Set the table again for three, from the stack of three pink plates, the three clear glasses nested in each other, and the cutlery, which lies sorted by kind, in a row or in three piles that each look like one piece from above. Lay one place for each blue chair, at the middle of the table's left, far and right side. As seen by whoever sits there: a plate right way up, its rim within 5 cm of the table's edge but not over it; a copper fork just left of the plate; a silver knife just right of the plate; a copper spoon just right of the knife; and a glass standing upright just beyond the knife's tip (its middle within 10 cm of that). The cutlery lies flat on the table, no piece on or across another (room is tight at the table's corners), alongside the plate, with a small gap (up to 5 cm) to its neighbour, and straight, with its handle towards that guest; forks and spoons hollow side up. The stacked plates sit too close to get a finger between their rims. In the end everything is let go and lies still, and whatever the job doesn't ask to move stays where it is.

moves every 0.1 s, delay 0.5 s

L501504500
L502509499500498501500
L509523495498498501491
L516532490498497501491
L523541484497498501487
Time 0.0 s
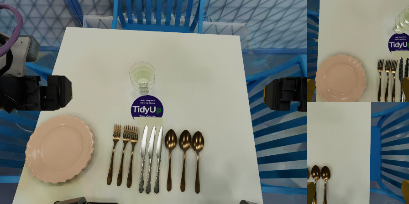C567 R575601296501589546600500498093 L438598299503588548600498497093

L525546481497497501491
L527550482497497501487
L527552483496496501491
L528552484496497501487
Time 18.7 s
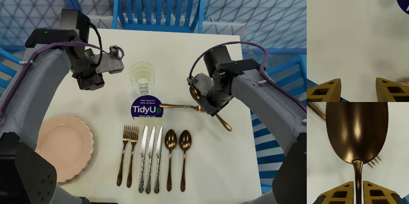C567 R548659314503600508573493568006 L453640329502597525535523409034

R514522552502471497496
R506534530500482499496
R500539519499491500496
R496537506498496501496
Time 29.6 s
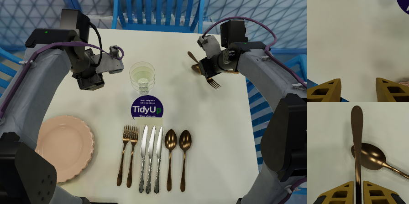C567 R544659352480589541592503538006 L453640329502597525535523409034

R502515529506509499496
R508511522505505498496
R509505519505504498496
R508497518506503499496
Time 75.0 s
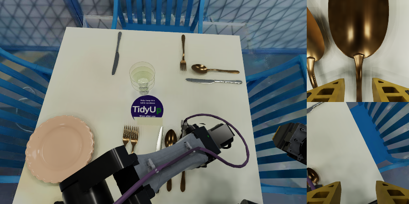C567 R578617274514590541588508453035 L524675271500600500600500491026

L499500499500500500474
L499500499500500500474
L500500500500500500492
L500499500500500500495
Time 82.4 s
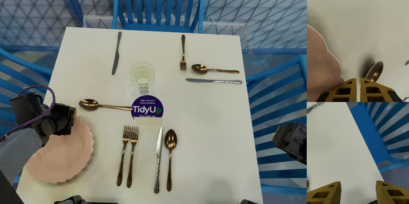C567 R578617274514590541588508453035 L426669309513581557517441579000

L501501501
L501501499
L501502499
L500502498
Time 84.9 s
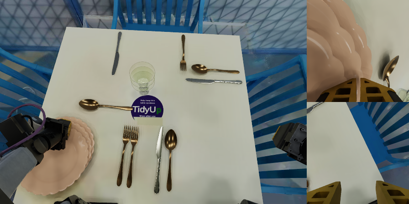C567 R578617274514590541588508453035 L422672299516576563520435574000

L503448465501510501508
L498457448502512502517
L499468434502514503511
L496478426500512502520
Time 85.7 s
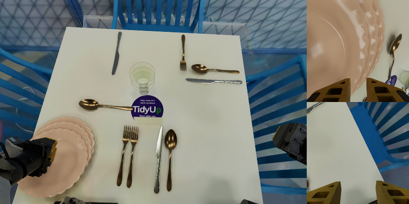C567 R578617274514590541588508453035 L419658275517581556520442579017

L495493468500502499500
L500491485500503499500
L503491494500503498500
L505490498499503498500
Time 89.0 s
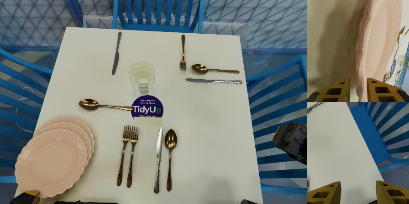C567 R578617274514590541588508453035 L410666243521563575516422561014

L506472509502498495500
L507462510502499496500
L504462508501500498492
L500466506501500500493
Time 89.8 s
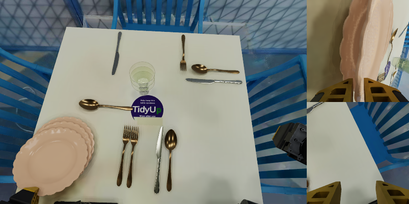C567 R578617274514590541588508453035 L412660247519561577513421560006

L501490501
L501490501
L501492501
L502494501
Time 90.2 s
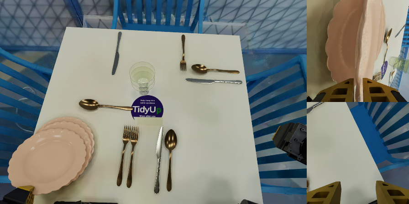C567 R578617274514590541588508453035 L411656247518562576515422560005

L502496501
L501498501
hold
hold
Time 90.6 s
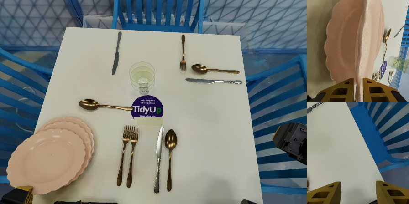C567 R578617274514590541588508453035 L411655247519562576514421560005

hold
hold
L501489502502499498496
L504479505503498496496
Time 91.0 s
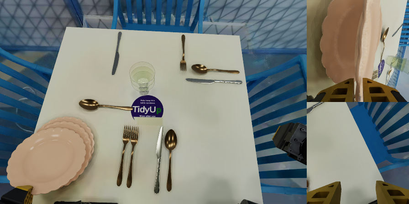C567 R578617274514590541588508453035 L411653248520561577513421560005

L499459512507495500496
L495444519511493505496
L488435532517490511496
L483432542522487514496
L488437556526490509496
L488441564528492507496
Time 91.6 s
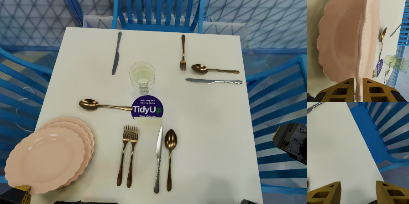C567 R578617274514590541588508453035 L411650248519561577512421559005

L496446571529496505496
L504447574529497504496
L519456574529500500496
L531457579530502499496
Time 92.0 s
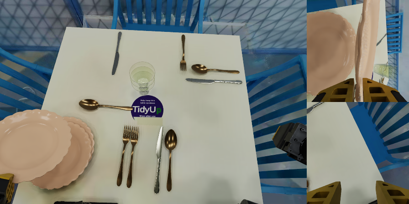C567 R578617274514590541588508453035 L408632257506553584522417551005

L549461583530506499496
L565463587529508499496
L579464585529509497496
L590462583529509494496
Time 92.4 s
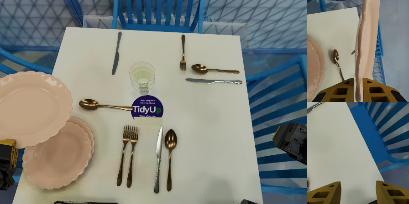C567 R578617274514590541588508453035 L414620276505538593524410536005

L597461574528508491496
L601460566528506489496
L599463554524504487496
L592465544521500486496
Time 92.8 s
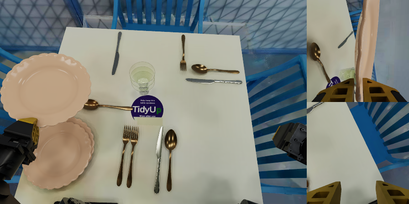C567 R578617274514590541588508453035 L425622290518532593520406528005

L577470533517496487496
L555471527515491488496
L548469522514489490496
L556471517512492491496
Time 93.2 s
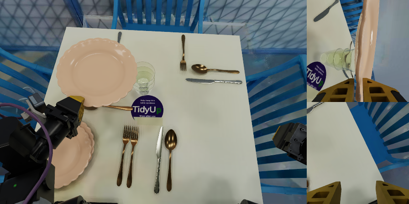C567 R578617274514590541588508453035 L455624305541528587520404521005

L561471511510494493496
L561474508508494493496
L558484502505493496496
L556494496502493498496
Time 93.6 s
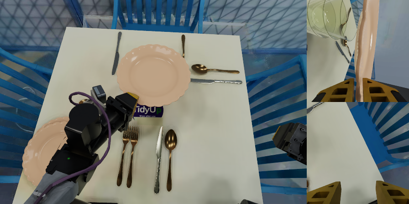C567 R578617274514590541588508453035 L488633308556533576518406528005

L551502493500492500496
L547506492500492501496
L540507496502491500496
L537508498504491498496
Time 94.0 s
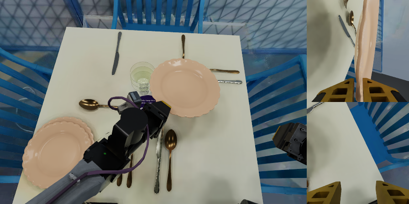C567 R578617274514590541588508453035 L512638303561542568525409534005

L529509505507491495496
L524510511509492492496
L516507518510491491496
L509508519510492492496
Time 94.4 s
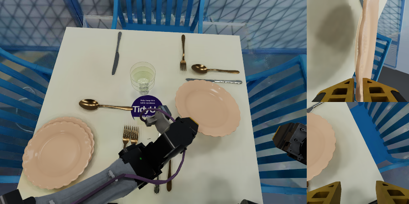C567 R578617274514590541588508453035 L530648292560556558537417542005

L504504517509492493496
L501501515508493494496
L499499514508493495496
L498499514507493496496
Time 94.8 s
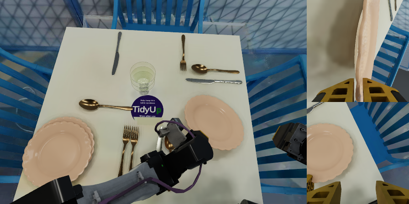C567 R578617274514590541588508453035 L537658286557562554543422545005

L498498514507493496496
L498498514507493496496
L498497513507493496496
L498496512506494496496
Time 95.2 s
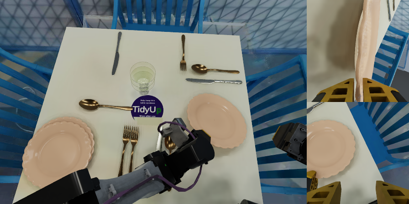C567 R578617274514590541588508453035 L539660287558560555541420544005

L499494510505495497496
L501492508504496497496
L502491506503498497496
L503491504502499496496
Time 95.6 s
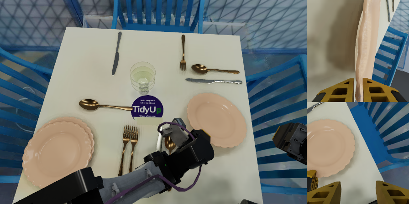C567 R578617274514590541588508453035 L539661287558559557540419543005

L505491502502500496496
L505491502502501496496
L505491502502501496496
L505492501501501496496
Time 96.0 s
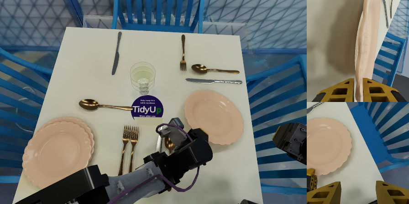C567 R578617274514590541588508453035 L538662289555557561538418542005

L505492501501501497496
L504494500
L503495500
L503496500
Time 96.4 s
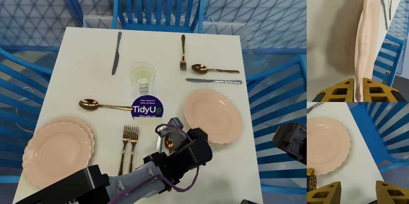C567 R578617274514590541588508453035 L538662290554556562537417542005

L503496500
L503497500
L502497500
L502497500
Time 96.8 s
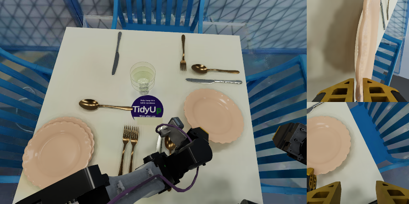C567 R578617274514590541588508453035 L538661290555555563536417542005

L503497499
L503497499
L502497500
L502497501
L502497500
L502497500
L501497501
L503499501501500498514
L504501500502500496500
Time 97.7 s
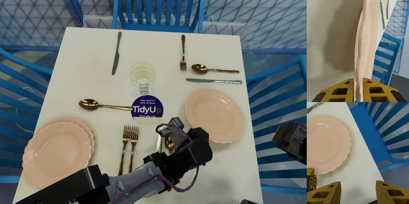C567 R578617274514590541588508453035 L538661290556555562536416542005

L504509498502500497500
L501522496501500499492
L497536494499500503492
L493545493497500506500
L489546492497500507500
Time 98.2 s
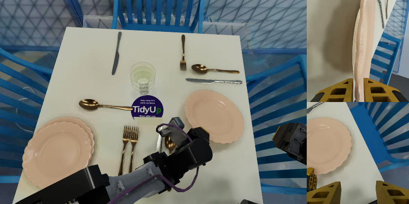C567 R578617274514590541588508453035 L539660290557553563534415541012

L487545492496499508500
L487537491496499508500
L487530492497499508500
L488525492497499507500
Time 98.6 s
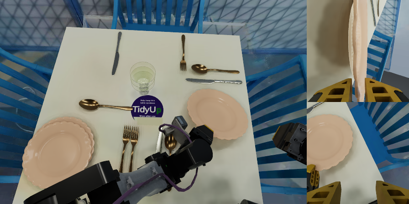C567 R578617274514590541588508453035 L542660291560547564529412538010

L487525492497499507500
L487526492497499507500
L487526492497499508500
L488524493497499507500
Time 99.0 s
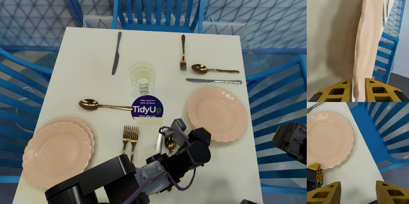C567 R578617274514590541588508453035 L542666291559549564530413539010

L491516496498499505500
L493509498498499503500
L496505499
L497503500
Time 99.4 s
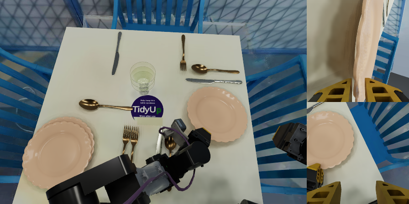C567 R578617274514590541588508453035 L542668291559549564531413539010

L498503500
L498503500
L498502500
hold
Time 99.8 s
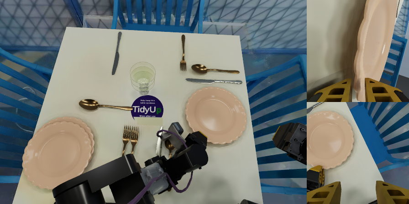C567 R578617274514590541588508453035 L540672289557553563534415540010

hold
hold
hold
hold
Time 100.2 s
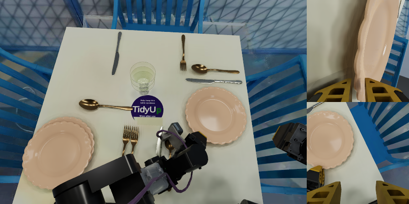C567 R578617274514590541588508453035 L539672289557554563535416541010

L500499501501500500512
L500499500501500500512
L500499501501500500506
hold
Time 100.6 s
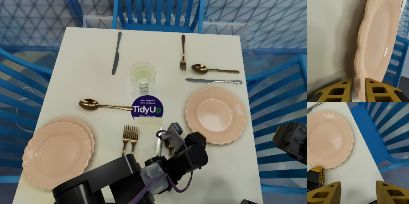C567 R578617274514590541588508453035 L539673289556554562535416541010

hold
hold
L491505493496500505500
L482511486492499510500
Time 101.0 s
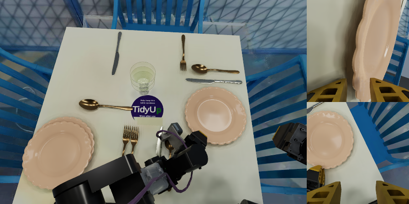C567 R578617274514590541588508453035 L539673289556554562535416541021

L472507477488499515505
L464503470485500519505
R496503499500503500500 L464479471487502517500
R492505499499506500500 L468457475490503514500
R476512501498506501500 L461448491489503512500
R463519501496507501500 L455449504487502511500
R448525502495504502500 L444460519486501513500
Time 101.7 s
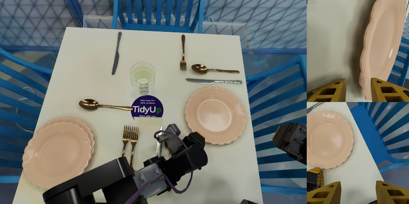C567 R578617274514590541588508453035 L535673286552561560540421546024

R441527503496504502500 L436470524485501515500
R438529504495502502506 L434477523484502515500
R436530507495501501506 L436478523484503514500
R435530509495500501505 L437478523484503513500
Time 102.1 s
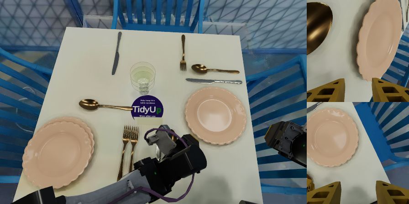C567 R572618275511591540589509455035 L526659283545570556547428551025

R433529509496499501500 L438478524484503512500
R433528508496498501500 L437483525483502512500
R432525508496497501500 L437492524482502512500
R430522509496496501500 L436497524481501511500
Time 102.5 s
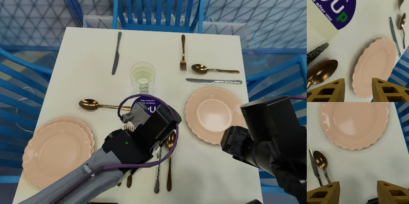C567 R548626274503594534594509466039 L505648296531580551549440563025

R426519509496495503500 L437498526482500510500
R426520507495494503506 L443500526484499508500
R427521504494493502506 L449502525486499507500
R433520503494494501505 L465503517489500504500
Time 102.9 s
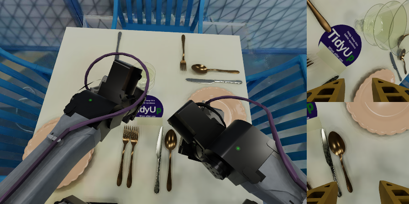C567 R526638274503597523597503475042 L482640311517588545550453573025

R439519502494494500500 L477502512492500502500
R456513502496497500500 L490499502494501500500
R471509501497498500500 L496497497495501500500
R487504499 L499497495496501499500
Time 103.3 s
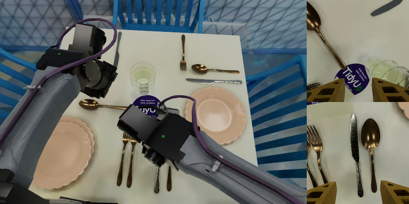C567 R502646276502599517599500485046 L460640324504594534548469582025

R494501499 L499498495496501499500
R498501498 L499498495496501499500
R499502497 L499498496497501499500
R500503497498501498500 L499498496497501499500
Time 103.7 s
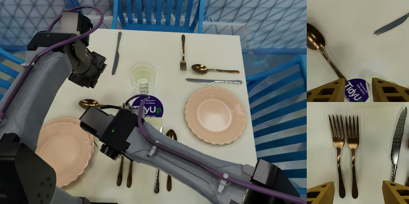C567 R483653277500599513600501492050 L452641330501596530547473584025

R500503497 L500499497
R501502497 L502500498
R502501497 L502501499
R503500497 L502501500
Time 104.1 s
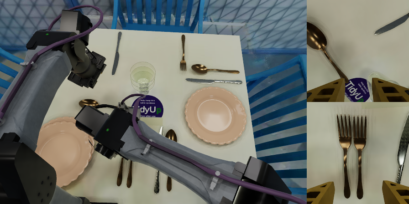C567 R481653278499599513600502493050 L452640330501596528547475584025

R504500497
R504501498
R503501498
hold
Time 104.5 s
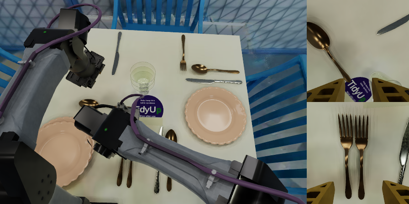C567 R480653278499599512600502492050 L451640329501597526548477585025

hold
hold
hold
R496507499499500502494
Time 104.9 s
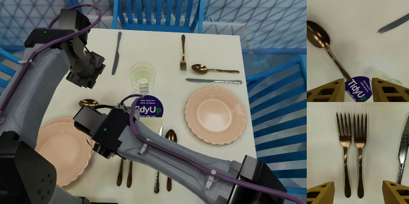C567 R480653277500599511600501492050 L451640329502597526548477585025

R492513498498500504494
R492530494495500504480
R492545492493500505482
R496552492493500503484
R497550495495500503492
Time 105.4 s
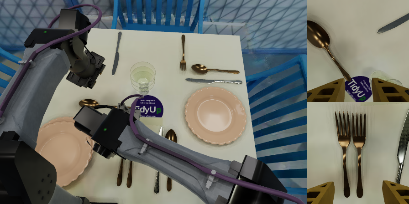C567 R481653277500599511600501492048 L451640329502597526548477585025

R497536499498500503500
R499527500499500502500
R498516502
R499511502
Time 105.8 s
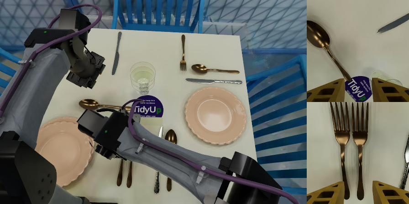C567 R480661274500600505600500492025 L451640329502597526548477585025

R500508502
R500507502
R501507502
R501507502
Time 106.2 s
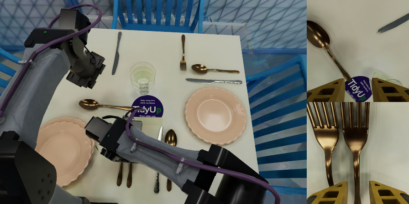C567 R481672272502600500600498492020 L451640329502597526548477585025

R500505501
R499503502
R499501502
hold
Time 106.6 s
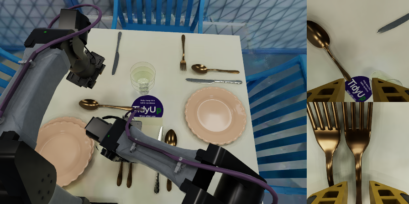C567 R481673272501600500600499492020 L451640329502597526548477585025

hold
hold
hold
hold
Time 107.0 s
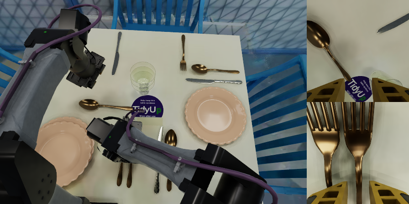C567 R481674272500600501600500492020 L451640329502597526548477585025

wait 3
R501500500500500500481
R501500500500500500481
R501500500500500500495
hold
hold
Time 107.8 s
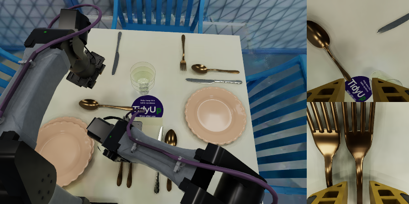C567 R481674273500600501600500492020 L451640329502597526548477585025

hold
R505491497499500498496
R510483494497500495496
R509465496498495496496
R508447497498490497496
R520442502501473502496
R534442505503457506496
R562455502502445505496
